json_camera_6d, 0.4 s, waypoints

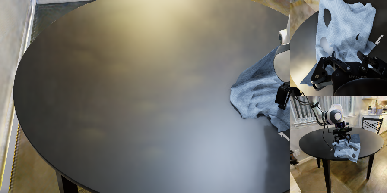R 421 3 1127, 14 62 77, -63 65 -41, 88. Camera 806, 0 -73 -68
{"arm": {"position": [0.421, 0.003, 1.127], "rotation": [0.760, 0.431, -0.487, -0.635, 0.654, -0.412], "gripper": 0.088}}

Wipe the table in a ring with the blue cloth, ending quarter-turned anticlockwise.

{"arm": {"position": [0.444, -0.066, 1.218], "rotation": [0.816, 0.393, -0.424, -0.570, 0.672, -0.473], "gripper": 0.088}}
